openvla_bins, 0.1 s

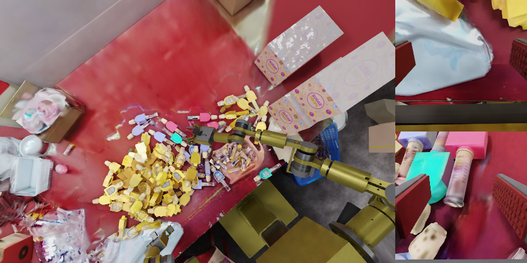R -68 10 1269, -73 -8 67, 39 -86 33, 58. L -180 522 1130, 0 11 99, 76 -65 7, 83. Camera 1304, 0 -10 -100

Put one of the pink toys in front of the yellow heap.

128 128 130 128 128 128 184 128 128 128 128 128 128 255
